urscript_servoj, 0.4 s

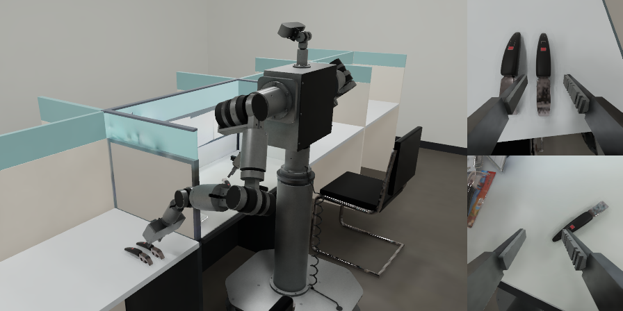R joints 139 -98 -12 79 17 -67 -90, 372 -28 110, 48 27 -83, 30 -94 -13, 43. L joints 108 60 -78 -95 -17 36 -14, 288 581 55, 57 -5 -82, -8 -100 0, 45. Camera -761 1504 906, 55 -76 -34, -81 -59 0
servoj([2.4309, -1.7079, -0.2120, 1.3760, 0.3039, -1.1739, -1.5743]) # right
rq_move(113) # right
servoj([1.8863, 1.0425, -1.3636, -1.6494, -0.3019, 0.6242, -0.2426]) # left
rq_move(108) # left

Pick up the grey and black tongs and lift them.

servoj([2.3479, -1.7472, -0.1744, 1.2364, 0.2166, -1.2386, -1.2246]) # right
rq_move(112) # right
rq_move(106) # left
